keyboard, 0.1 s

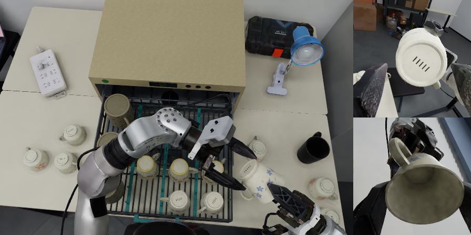R 168 557 104, -77 -34 55, 12 -91 -40, 66. L 132 551 127, 86 12 -50, -46 -25 -85, 68. Camera 958, 0 92 40, 100 0 0

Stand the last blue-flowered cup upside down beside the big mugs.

R> x17 L> d2 s1 x1
